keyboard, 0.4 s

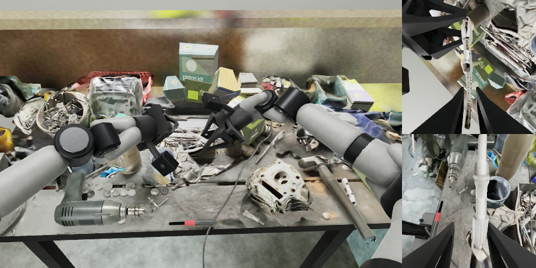R 20 553 506, -75 62 -21, -19 9 98, 39. L -63 488 503, 53 53 66, -70 71 -1, 14. Camera 743, 1 72 70, 100 -1 0

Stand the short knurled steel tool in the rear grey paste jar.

R> d43 r9 s17 i2 e10 j3 z2 L> a37 r12 s3 k2 q2 j5 x14
